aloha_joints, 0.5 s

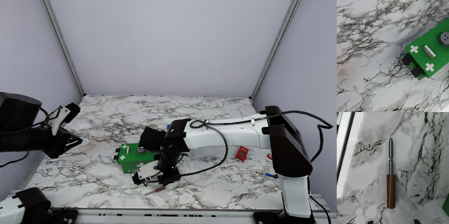R joints 72 119 94 -57 -7 -38, 119 15 67, -6 18 -98, 94 34 1, 32. L joints -35 37 54 -62 -1 -2, 163 286 236, 59 -39 -71, -54 -84 0, 18. Camera -175 -1 643, 76 0 -65, 1 -100 1
[-0.610, 0.653, 0.936, -1.081, -0.016, -0.032, 0.19, 1.257, 2.075, 1.639, -0.987, -0.124, -0.657, 0.34]

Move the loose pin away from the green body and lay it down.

[-0.610, 0.653, 0.936, -1.081, -0.016, -0.032, 0.20, 1.260, 2.115, 1.622, -0.945, -0.121, -0.651, 0.33]
